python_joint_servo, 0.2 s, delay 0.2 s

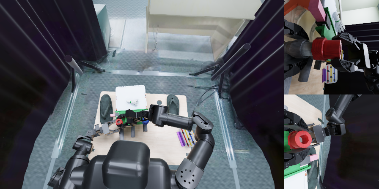R joints -71 -37 94 -111 -53 20 23, 332 124 198, -11 84 -53, 99 13 0, 44. L joints 16 32 -11 -90 19 -24 -52, 338 117 106, 40 -91 -10, -92 -39 -5, 47. Camera 58 -46 1233, 44 1 -90, 5 -100 1
right.servo_j([-1.236, -0.654, 1.643, -1.944, -0.919, 0.342, 0.404])
right.gripper.move(0.044)
left.servo_j([0.276, 0.555, -0.195, -1.575, 0.340, -0.428, -0.911])
left.gripper.move(0.047)

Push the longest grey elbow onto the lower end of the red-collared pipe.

right.servo_j([-1.237, -0.654, 1.644, -1.943, -0.921, 0.344, 0.404])
right.gripper.move(0.000)
left.servo_j([0.293, 0.568, -0.184, -1.618, 0.346, -0.409, -0.901])
left.gripper.move(0.002)
